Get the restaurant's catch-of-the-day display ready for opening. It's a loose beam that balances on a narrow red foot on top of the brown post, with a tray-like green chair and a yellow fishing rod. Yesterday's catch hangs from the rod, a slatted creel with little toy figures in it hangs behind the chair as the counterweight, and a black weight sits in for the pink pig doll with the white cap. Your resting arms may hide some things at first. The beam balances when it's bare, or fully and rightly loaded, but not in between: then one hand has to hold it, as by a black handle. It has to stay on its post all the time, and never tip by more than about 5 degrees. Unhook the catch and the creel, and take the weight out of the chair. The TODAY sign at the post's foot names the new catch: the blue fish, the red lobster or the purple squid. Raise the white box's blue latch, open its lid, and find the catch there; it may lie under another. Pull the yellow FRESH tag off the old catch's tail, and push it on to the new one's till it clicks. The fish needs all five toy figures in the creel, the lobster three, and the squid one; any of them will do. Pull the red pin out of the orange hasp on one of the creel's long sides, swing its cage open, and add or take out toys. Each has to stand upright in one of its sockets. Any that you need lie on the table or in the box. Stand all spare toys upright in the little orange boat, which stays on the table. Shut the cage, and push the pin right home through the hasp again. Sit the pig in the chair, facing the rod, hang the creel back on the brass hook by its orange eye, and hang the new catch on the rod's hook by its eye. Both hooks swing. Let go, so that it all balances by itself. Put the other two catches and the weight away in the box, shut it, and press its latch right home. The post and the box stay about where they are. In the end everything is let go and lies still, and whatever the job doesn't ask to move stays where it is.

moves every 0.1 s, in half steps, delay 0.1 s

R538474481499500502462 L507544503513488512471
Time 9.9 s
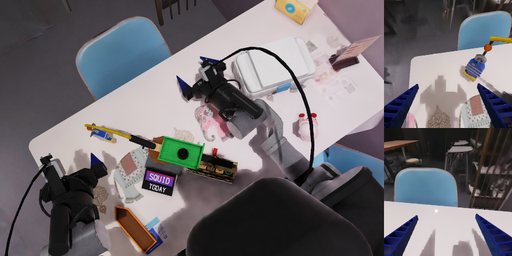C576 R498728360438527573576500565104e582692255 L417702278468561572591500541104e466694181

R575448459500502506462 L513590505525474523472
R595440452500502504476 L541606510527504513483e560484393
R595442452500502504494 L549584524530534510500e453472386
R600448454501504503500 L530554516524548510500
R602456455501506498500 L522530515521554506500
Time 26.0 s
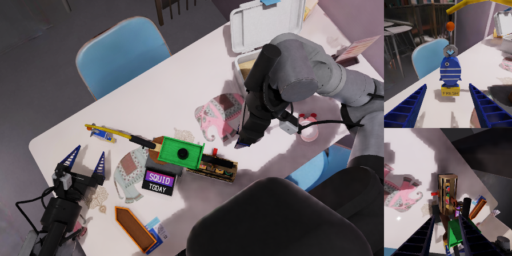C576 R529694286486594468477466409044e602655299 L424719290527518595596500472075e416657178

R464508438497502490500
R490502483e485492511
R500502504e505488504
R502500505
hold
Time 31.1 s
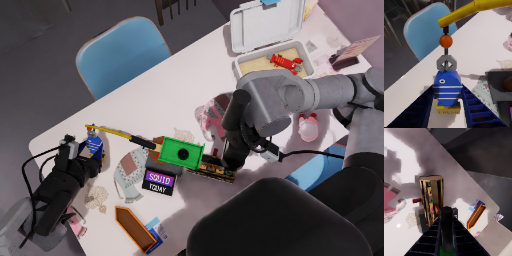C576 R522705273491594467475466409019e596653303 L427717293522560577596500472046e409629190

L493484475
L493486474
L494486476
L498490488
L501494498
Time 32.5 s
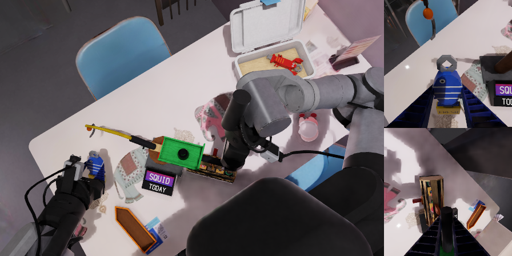C576 R522705273491594467475466409019e596653303 L431716276513567573597506477046e409626177

L598542423462514515490
L601548426454528514490
L592542431453540516490
L584538430454546518490
L586538431457546522490
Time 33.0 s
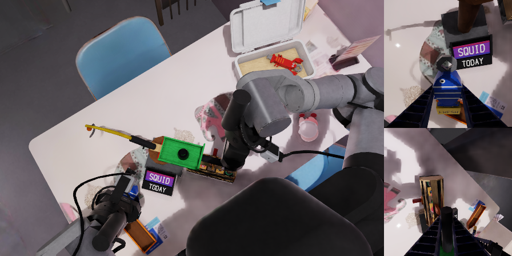C576 R522705273491594467475466409019e596653303 L455728255513591539589507454046e410632188

L592538431459548522490
L600540443460544525490
L601542457462540530490
L604546481468532532490
L603548500472524532490
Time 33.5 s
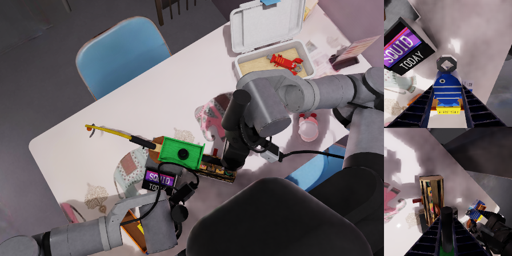C576 R522705273491594467475466409019e596653303 L480738241498600500563501422046e424648222

L569556510482512523490
L533562509492504514490
L504550500496500509490
L501532496
L497514497497498501520e503498503
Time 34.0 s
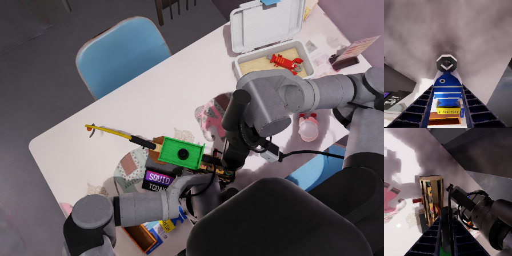C576 R522705273491594467475466409019e596653303 L493751242483598490555501417046e448661238

L500506496498498499520e500494504
L497502501500500500514
hold
hold
hold
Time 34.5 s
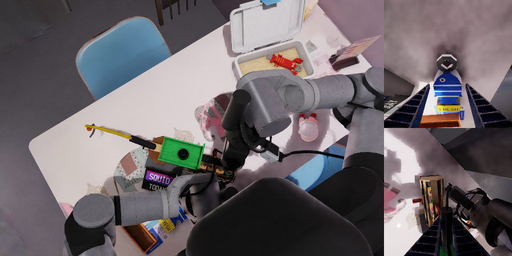C576 R522705273491594467475466409019e596653303 L493752242483598489555500417064e449660239

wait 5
L504480501
L507460503
L512450509
L510452506
L468452477507478483480
L426452447511456468480e337454392
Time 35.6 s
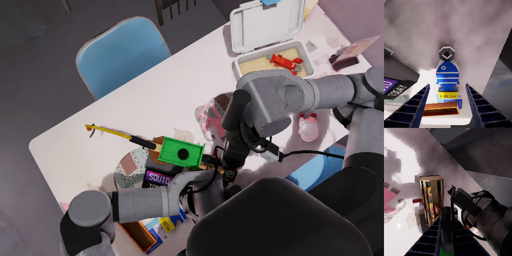C576 R522705273491594467475466409019e596653303 L493742242486598489559500419060e445655237

L417448443507444462489e331442346
L435444457506442459500
L452440496503438465500
L467436523497436469500
L482428566497434480500
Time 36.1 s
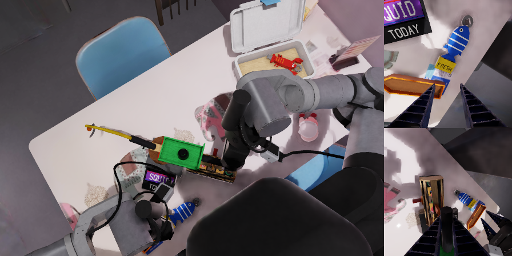C576 R522705273491594467475466409019e596653303 L476728234522597495589478459045e413641205

L487424592494432489500
L487418607500434496500
L480418608506436502500e503480520
L472418603511436504500e500480511
L466418601517434505500
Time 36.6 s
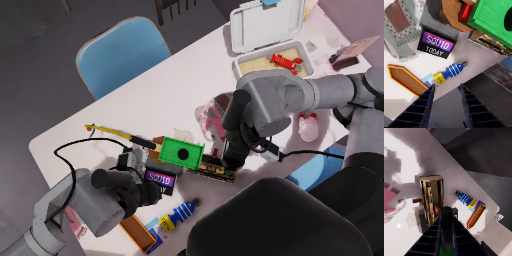C576 R522705273491594467475466409019e596653303 L472708257527596511594471519045e411631203

L459430598525436503500
L458438595530438501500
L471462598536442491500
L485480608543446485500
L497500557523470490500e501540498
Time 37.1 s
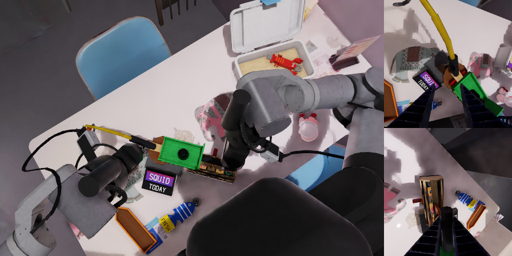C576 R522705273491594467475466409019e596653303 L462693284512587548567457560045e410628202

L508504507503496497500e502524501
L505500498
hold
hold
hold
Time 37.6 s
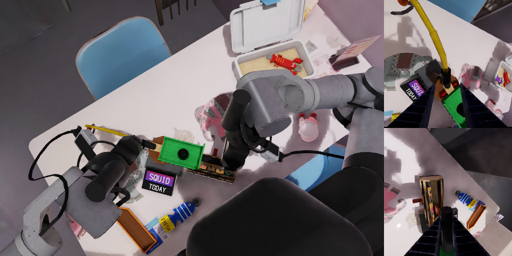C576 R522705273491594467475466409019e596653303 L462694288510584554562452563045e411632202

hold
L498516510
L496534520
L497542523
L501542524
L503524514500500500462
L500510504500500500462
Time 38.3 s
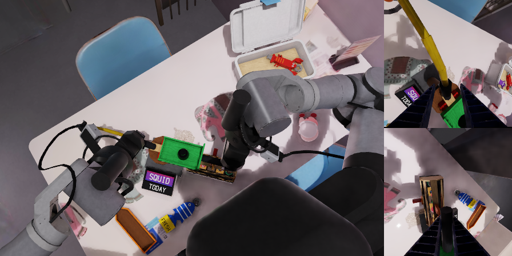C576 R522705273491594467475466409019e596653303 L462701293511584554562452562039e412637205

L499502502500500500476
L500500500500500500490
L500500500500500500489
L500500500500500500489
hold
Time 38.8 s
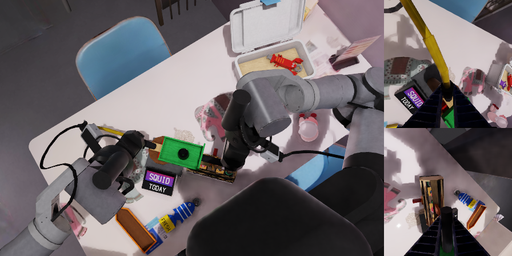C576 R522705273491594467475466409019e596653303 L462702293510584554562452562019e412638206

hold
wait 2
R500500500500500500522
R500500500500500500522
R502500501500500500516
hold
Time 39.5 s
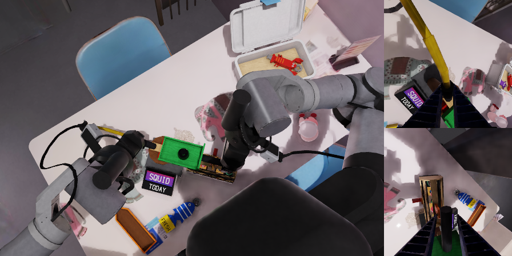C576 R522704273490594467475466409039e596653303 L462702293510584554562452562019e412638206

hold
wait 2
R504486506
R504468510
R501460518
R501460520e505444519
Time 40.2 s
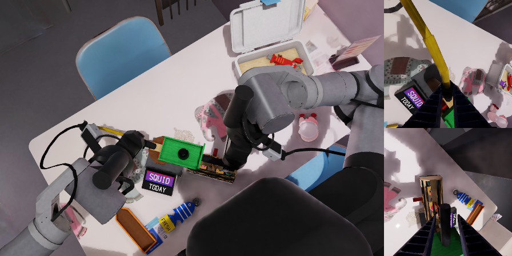C576 R523700274491594467475465410040e595650305 L462702293510584554562452562019e412638206

R476432523510484502500e461428538
R449406525520468504500
R409426533530462516500
R387460539537462526500e415454524
R395520525535456531500e451482510
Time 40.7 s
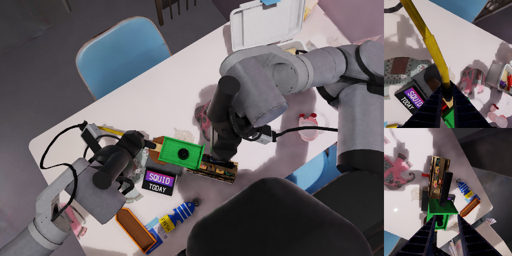C576 R510684280489597480498480402040e582639312 L462702293510584554562452562019e412638206

R405564512534452533500
R455550495517472517500
R493514491501492503500
hold
hold
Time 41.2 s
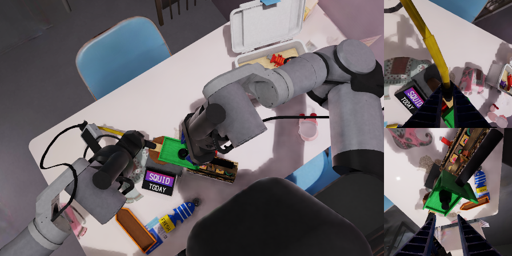C576 R495691282475597493525500403040e575640313 L462702293510584554562452562019e412638206

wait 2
R493520501
R489540500
R492550493
R492548493500498500500
R495530496500498500465
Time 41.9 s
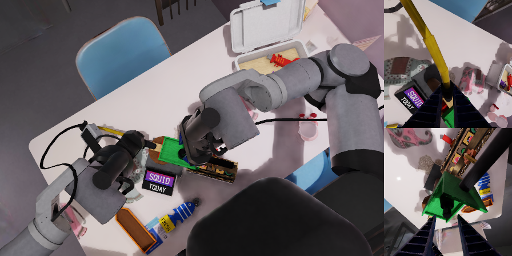C576 R493699283475597494525501403040e575643312 L462702293510584554562452562019e412638206

R500510496498500499465
R498502499500500500479
R499502497500500500489
R499502497500500500489
R499502497500500500489
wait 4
R499476497
R499450497
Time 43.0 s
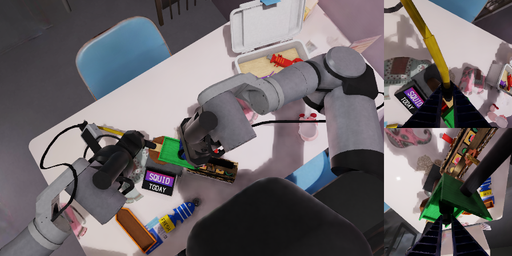C576 R493700282476597494525500403017e574644312 L462702293510584554562452562019e412638206

R495434502
R499436504
R522466554497510501490
R542494605491522501490
R559518623489528500490
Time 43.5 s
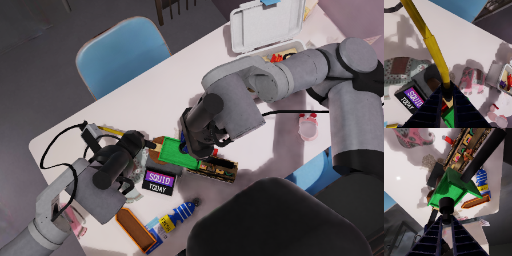C576 R496689288475597493522498403017e577638312 L462702293510584554562452562019e412638206

R560524614490524503490
R570538605493520501490
R574546601495520502490
R578552596497518501490
R577550598502518501490
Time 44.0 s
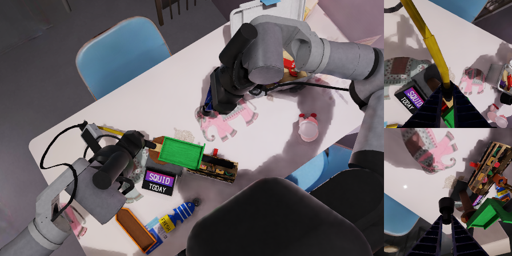C576 R513698316472596491505493400017e599637307 L462702293510584554562452562019e412638206

R577548598503518497490
R579546598504518495490
R578544600506520496490
R580544601506520496490
R582546597505516498490
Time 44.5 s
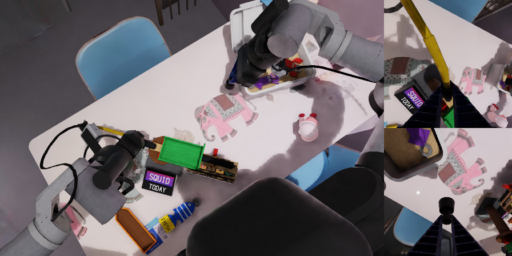C576 R532710341474596499490497401017e607637303 L462702293510584554562452562019e412638206

R581550593504516500490
R564558566503514499490
R546564546501510498490
R522568522e482544497
R508566507
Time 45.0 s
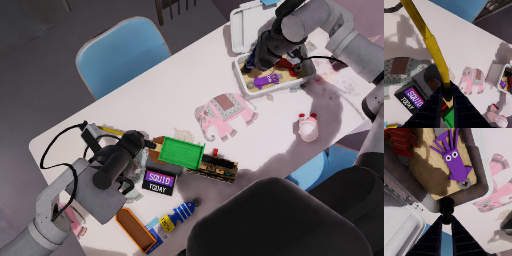C576 R548725359475597505481500402017e606643302 L462702293510584554562452562019e412638206

R496548499
R502532501
R501514503502500501515
R501504503500500500515
R500498500500500500512
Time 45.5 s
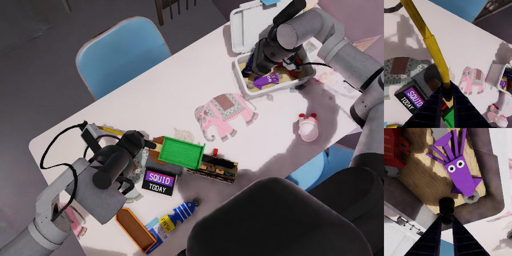C576 R549734359475597505480500402024e603649301 L462702293510584554562452562019e412638206

hold
hold
hold
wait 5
R504482500
R511462500
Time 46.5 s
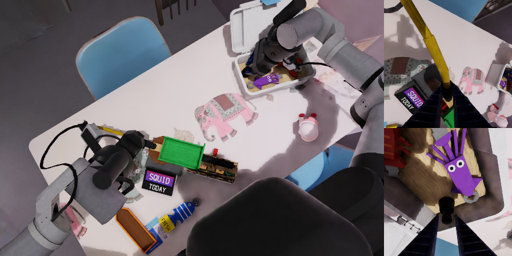C576 R549734359475597505480500402031e604648301 L462702293510584554562452562019e412638206

R513452499
R512454496
R491454451496498520540
R473452412493498538540
R477464390493498534540
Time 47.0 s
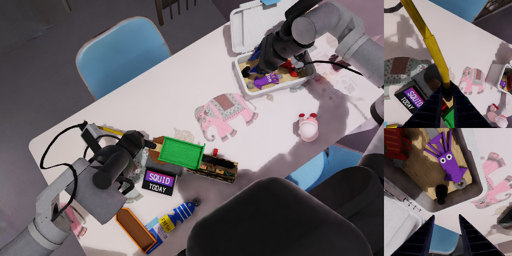C576 R548721353465594504480497402054e612641297 L462702293510584554562452562019e412638206

R481470387495498528528
R486480378496500520516
R493490377495500513505
R497500374494500509500e542466437
R501508378498500506500e539474436
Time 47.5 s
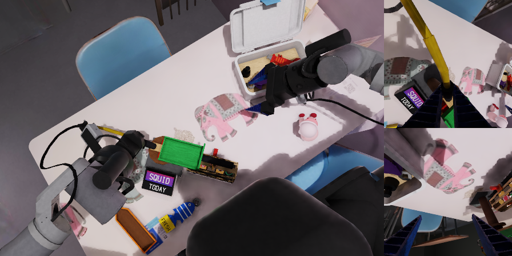C576 R544715324446584501481489402091e629630281 L462702293510584554562452562019e412638206

R502516376500500506500
R506524377
R503534380500502506500
R494538386503500510500
R483550387504504510500
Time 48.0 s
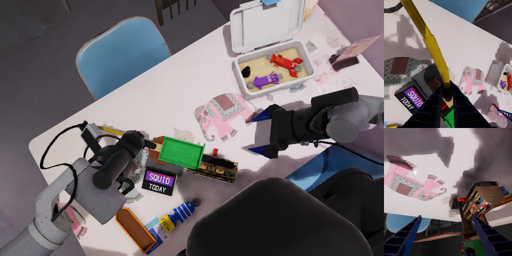C576 R545721295442581503481490402091e636628264 L462702293510584554562452562019e412638206

R471554394507508509500
R457558399508512507500
R450560405509516504500
R468534444504510501500
R489510478
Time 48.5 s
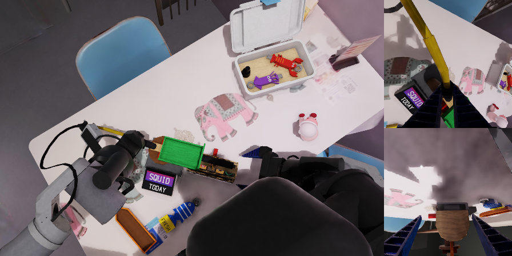C576 R537735271439578515474498404091e634649233 L462702293510584554562452562019e412638206

hold
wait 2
R483504506501498503500
R466504510500496504500
R459504512
R459506512
